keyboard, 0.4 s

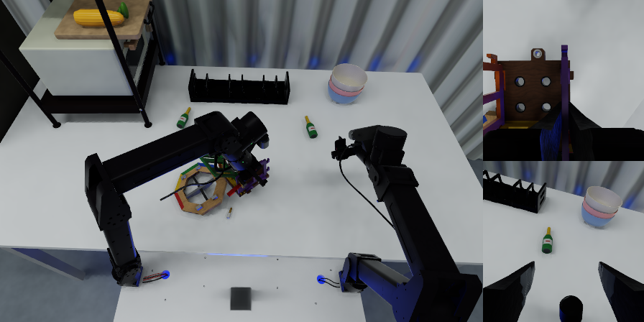R 331 637 517, -5 46 88, 97 -17 14, 69. L 33 671 414, 32 93 17, 59 -6 -80, 6. Camera 853, 1 83 56, 100 -1 0

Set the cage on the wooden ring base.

R> a102 f41 w26 k2 q24 l13 L> a85 s4 i4 e3 l4 x6
